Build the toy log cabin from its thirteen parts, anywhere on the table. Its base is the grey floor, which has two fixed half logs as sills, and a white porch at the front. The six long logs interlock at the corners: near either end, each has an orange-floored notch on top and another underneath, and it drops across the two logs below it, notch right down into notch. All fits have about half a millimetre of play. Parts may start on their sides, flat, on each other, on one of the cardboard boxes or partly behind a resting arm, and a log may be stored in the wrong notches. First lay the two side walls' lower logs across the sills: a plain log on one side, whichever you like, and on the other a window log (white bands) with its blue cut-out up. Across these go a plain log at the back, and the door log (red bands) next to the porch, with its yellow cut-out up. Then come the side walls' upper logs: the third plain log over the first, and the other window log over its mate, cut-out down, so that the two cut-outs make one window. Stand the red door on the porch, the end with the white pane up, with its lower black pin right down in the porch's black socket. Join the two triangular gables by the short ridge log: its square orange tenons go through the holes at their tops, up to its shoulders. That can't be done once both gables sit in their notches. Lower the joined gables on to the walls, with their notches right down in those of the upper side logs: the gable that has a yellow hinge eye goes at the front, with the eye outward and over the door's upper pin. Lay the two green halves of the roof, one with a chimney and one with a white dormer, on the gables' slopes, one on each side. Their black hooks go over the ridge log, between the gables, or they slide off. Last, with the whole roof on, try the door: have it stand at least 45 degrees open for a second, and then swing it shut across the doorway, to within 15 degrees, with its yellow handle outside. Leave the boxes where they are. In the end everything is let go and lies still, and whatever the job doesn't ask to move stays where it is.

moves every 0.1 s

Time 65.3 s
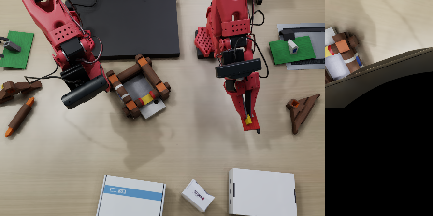C569 R459644314501600497402500481029 L542642298516551416589529535007

R473501485501519500500 L501498500491473545494
R472502488501519500500 L500499500491473546494
R472502490501519500500 L500499499492474545494
R471501491501519500500 L500500500493474545494
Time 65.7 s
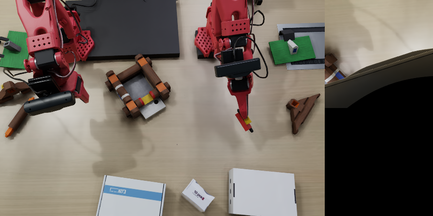C569 R447644309500600497400500509029 L542641297515550415530580553007

R470501494502519500500 L500501500493474546494
R470501496501520500500 L500501500492474546494
R470501499501520500500 L500501500493474546494
R470501500501519500500 L500501500494475545494
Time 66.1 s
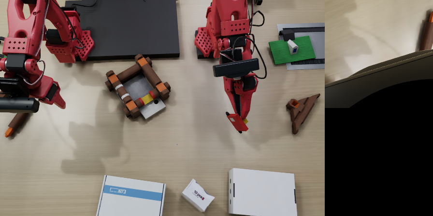C569 R435644308499600497407500537029 L541640297513550415451578539007

R469501503501519500500 L489501500500487532494
R469501506502519499500 L478501500506501518494
R470501508502519499500 L473499500508504514494
R471502510501519499500 L473496500507503515494
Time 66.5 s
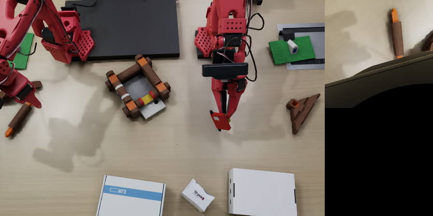C569 R422644310499600498421500562029 L532643298499562421429555544007

R471502513501519499500 L473499503510502514494
R472501514501520499500 L473500505511502513494
R474501516500520500500 L472499506512502512494
R475501519501519499500 L472501508514502511494
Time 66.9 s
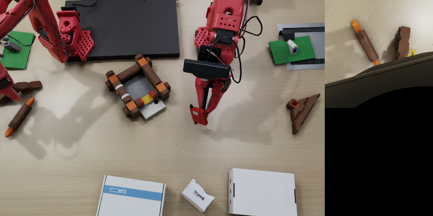C569 R410644316499600499442500581029 L520642301484572433421532553007

R476501521501519499500 L472500510514501510494
R477501523501519499500 L471500513514500509494
R487501514501511499500 L472500515515500508494
R497501504501503499500 L475500515514500506494
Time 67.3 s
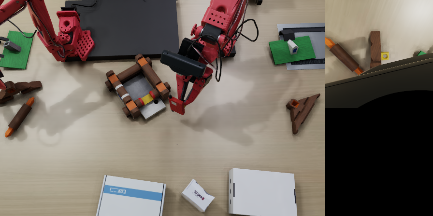C569 R403644323499600499460500592029 L509643307474582450418509557007

L484500510509500503494
L487502509508500502494
L488505510508499501494
L489504509507500501494
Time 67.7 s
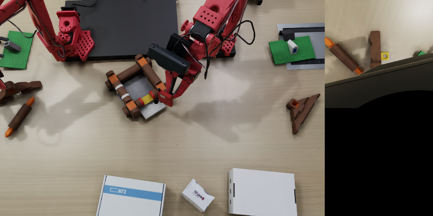C569 R403644323499600499460500592029 L503644311471587459418500557007

L491503507506499501494
L494502504503499500494
L499504501
L500507500
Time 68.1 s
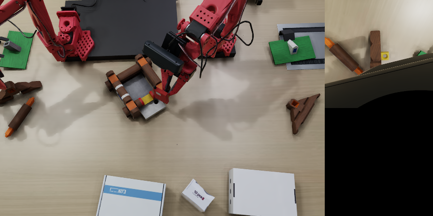C569 R403644323500600500460500592029 L501644313471588462417497556007

L501510501
L501509500501500499494
L501510502
L500507501
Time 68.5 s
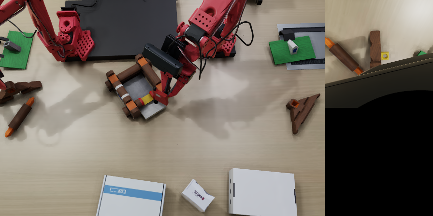C569 R403644323500600500460500592029 L501646313471588462417497556007

L501505501
L501504501
L501503500
L500502500
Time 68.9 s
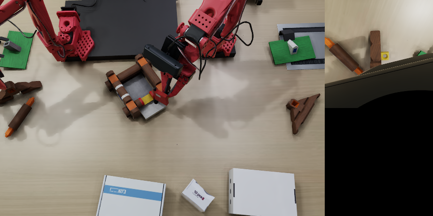C569 R403644323500600500460500592029 L501647313471588463418497556007

L501502500
hold
R501508500500500500505 L500505500501499500494
R501515500500501500505 L499507500
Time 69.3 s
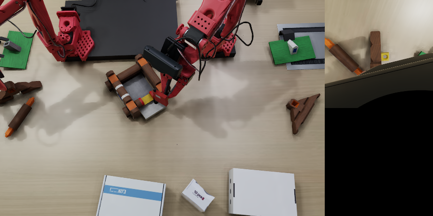C569 R403646323499600499460500592032 L501648313471588463417496556007

R501516501 L499506500502499500494
R501512501 L499505500
R501509501 L500504501
R500508500 L501504501
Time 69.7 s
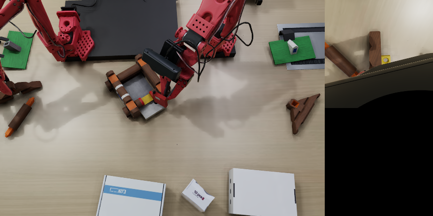C569 R403650323500600500460500592034 L501650313471588463417496555007

R500508500 L501505501
R501508500 L500505501
R501508500 L501505501
R501506501 L501504501
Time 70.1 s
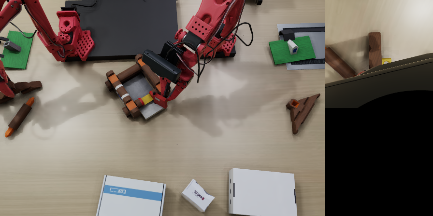C569 R403653323500600500460500592034 L500651313471588463417496555007

R500503500 L501503501
R500501500 L501502501
L501502501
L501502501
L501502501
hold
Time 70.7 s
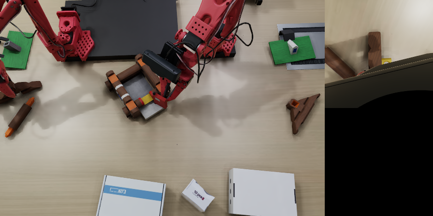C569 R403654323500600500460500592034 L500651313471588463417496555007

hold
hold
R501499497500499500476 L499499501500500500514
R502498495500499500476 L497496501500500501511
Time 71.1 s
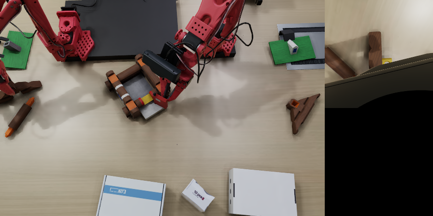C569 R403654323500600500460500592023 L500652313471588463417496555012

R502498495500499500484 L496495500499500502509
R502499496500500500491 L496495498
R500500498500500500491 L497495498
R500500499500500500491 L497495498
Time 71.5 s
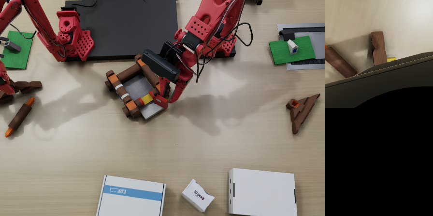C569 R404654322500600500459500591020 L500652313471588464417495555017

L497495498
L498496498
L498496498
L498497499
L499497499
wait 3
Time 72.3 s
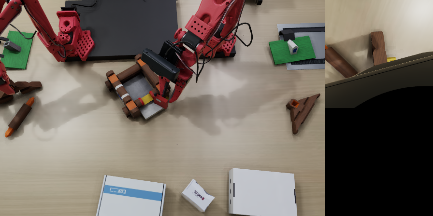C569 R404654322500600500459500591020 L500651313470588463417495555017

hold
R499487499499500501490 L503491503
R499475498499500502490 L506483507
R503477486499508502490 L515479505501497498500
R509484475499516501490 L522479502502493496500
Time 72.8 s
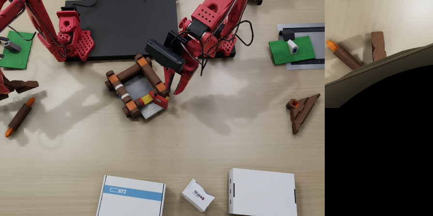C569 R405646318500600500468500595020 L504645316474590466415496553017

R514490471500517500490 L527487495504488496500
R517493472500517500490 L530496493506486494500
R520495472500517500490 L531499494507485494500
R522496473500518500490 L530498496507486495500
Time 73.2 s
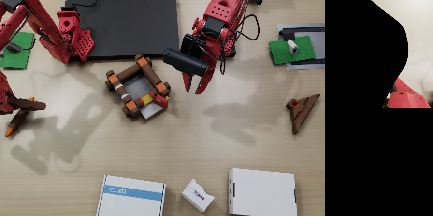C569 R413644306500600500495500600020 L517643314487594469406498533017

R513497485500510500490 L518500498505492497500
R514498486499510500490 L517500499505492497500
R523499482500516500490 L524500501508488497500
R518498486500509500490 L518499501505491498500
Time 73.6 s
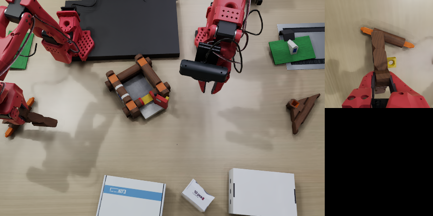C569 R421643299500600500512500599020 L525643314495597476402500519017

R517498489500510500490 L516499503505492498500
R525500486500516500490 L522500505508488498500
R521500488500509500490 L517500503506491499500
R520499491500510500490 L507500500502497499500
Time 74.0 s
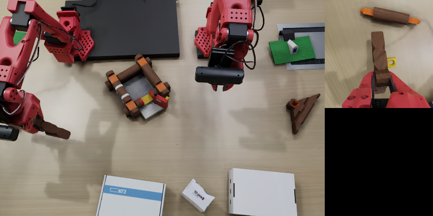C569 R430643294500600500530500595020 L531642316500598483400501507017

R528499490500515500490
R525500492500510500490
R522501494499511500490
R529502494500515500490
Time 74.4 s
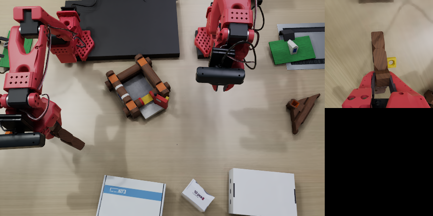C569 R441644291499600500549500587020 L531642316500598483400501506017

R527501495500510500490
R524501498499510500490
R530503500499514500490
R528504500500511500490
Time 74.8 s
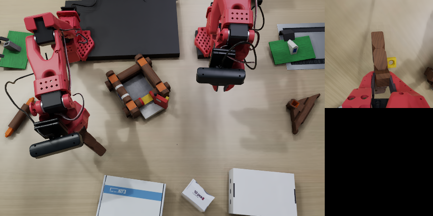C569 R453646290499600500563500578020 L531642316500599483400501506017

R524503501500510500490
R524504503500511500490
R523504503500508500490
R515502501499506500490
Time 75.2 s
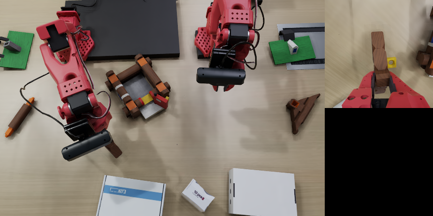C569 R463648291499600500573500568020 L531642316500599483400501506017

R509505501499504500490
R506509502
R504509502500502500490
R503508502
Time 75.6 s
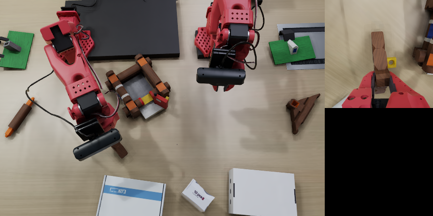C569 R465650292499600500576501565020 L531642316500599483400501507017

R501504500
R500505500
R500506500
R499507500
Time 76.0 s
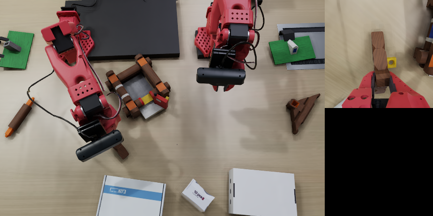C569 R466652292499600500576501565020 L531642316500599483400501507017

R499507500
R499504500
hold
hold
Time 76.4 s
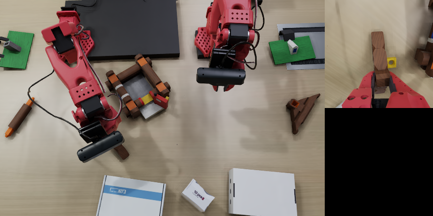C569 R466654292499600500576501565019 L531642316500599483400501507017

hold
R501498500499501500514
R502496501499501499511
R501497501499500500508
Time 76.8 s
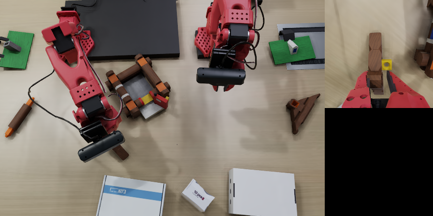C569 R466654293499600501577500564029 L531642316500599483400501507017

R501498500
R501498499
R501498499
hold
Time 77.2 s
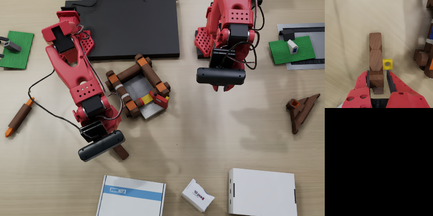C569 R466654293499600501577500564029 L531642316500599483400501507017

hold
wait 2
R500487500 L489500489494506501519
R500476500499500499500 L479500478489512501519
R490474496497505499500 L473500473486514502514
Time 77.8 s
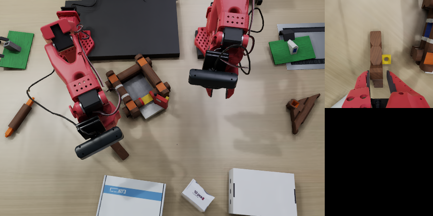C569 R466648293500600499577501564029 L527643311497597475401501516033

R478478494498511499500 L472500475487513503500
R483488495500509500500 L483500486492508502500
R479499495500511500500 L481500487492507503500
R470505496501516500500 L472501483490510504500
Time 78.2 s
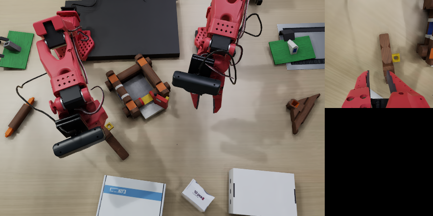C569 R458644291500600498585501553029 L518643303489593464405501530036

R475505498501513500500 L478500488493508503500
R477503499500512500500 L477499489492508504500
R471504500501515500500 L469500487490510505500
R475503500501512500500 L476500491493508504500
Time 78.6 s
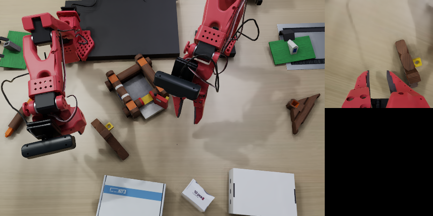C569 R448645290500600499593501536029 L508644299480588456409501542036

R478503502500512500500 L475499492492508504500
R473504503500515500500 L467499491490510506500
R476503503501513500500 L472500494493508505500
R478503504501512500500 L472499496493508505500
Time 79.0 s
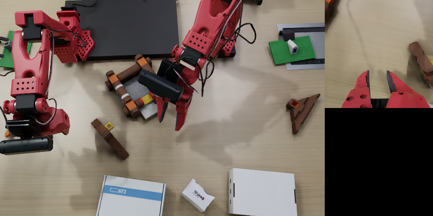C569 R439646291500600500598500520029 L497644296470581450415500552036

R474503506500515500500 L465499496491510506500
R476503506500513500500 L470499498493509505500
R479503507500512500500 L471499500493508506500
R476503509501514500500 L464499501492510508500
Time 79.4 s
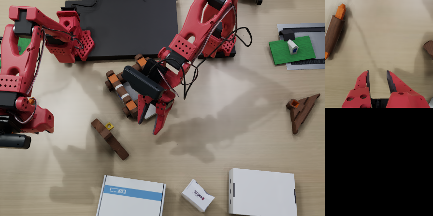C569 R430647293500600500600500502029 L485644295457573447422500563036

R478503509501513500500 L468500502494509506500
R480503509500513500500 L469499503494508506500
R478503511500514500500 L464498505493510508500
R480503510500513500500 L466499507494509507500
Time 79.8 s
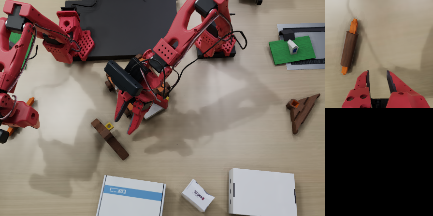C569 R422649297500600500599500483029 L472645296445565448431500572036

R481503512500513500500 L483498504497504504500
R481503513501514500500 L494497502498501502500
R482503512501513500500 L497497501
R490502507500507500500 L497498501
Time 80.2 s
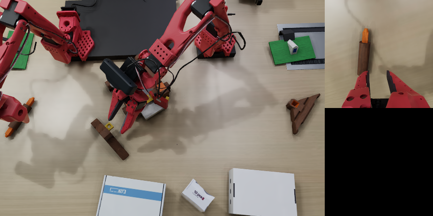C569 R415650301500600500595500468029 L469645296442563448433500574036

R492501507500506500500 L498498501
R491501508500507500500 L498498501
R491502508500507500500 L498499501
R493502506500506500500
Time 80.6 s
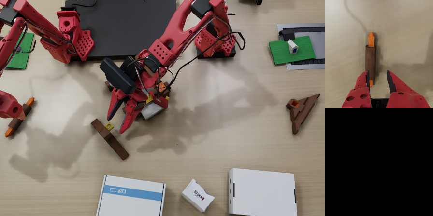C569 R413650303500600500592500461029 L469645297442562448433500574036

R493501506500506500500
R493501506500506500500
R493501506500506500500
R494501505500504500500
